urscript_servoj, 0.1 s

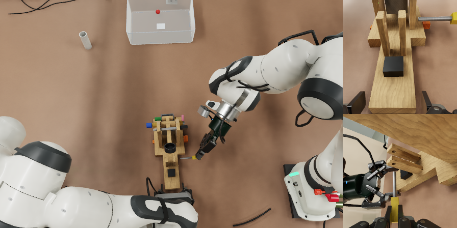R joints 65 21 -15 -144 83 110 -95, 78 -109 88, -71 56 -43, 54 4 -84, 12. L joints -123 43 11 -107 41 114 -143, -25 -6 22, 77 5 -64, 7 -100 0, 78. Camera -239 -15 1154, 42 1 -91, 0 -100 -1
servoj([1.1322, 0.3684, -0.2642, -2.5155, 1.4511, 1.9143, -1.6591]) # right
rq_move(221) # right
servoj([-2.1471, 0.7457, 0.1996, -1.8633, 0.7100, 1.9858, -2.5026]) # left
rq_move(30) # left

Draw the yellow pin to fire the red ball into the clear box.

rq_move(255) # right
servoj([-2.1687, 0.7224, 0.1764, -1.8229, 0.6820, 1.9094, -2.4861]) # left
rq_move(32) # left
